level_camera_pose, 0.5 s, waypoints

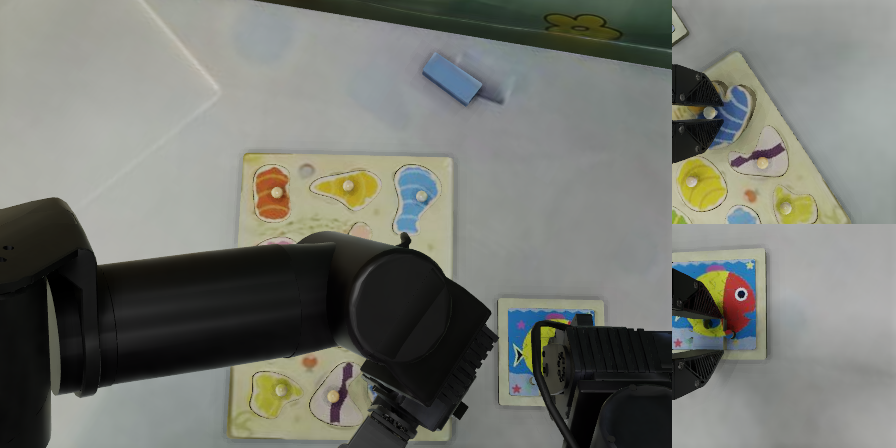R 221 1007 45, 0 100 0, -2 0 -100, 28. L 67 988 39, -1 100 -1, -82 0 58, 11. Camera 1035, 0 98 20, 100 0 0
R555752261500600500498500400028 L517747260499600499418500558011

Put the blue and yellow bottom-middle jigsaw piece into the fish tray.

R555752261500600500498500400026 L518748259499600499418500557009
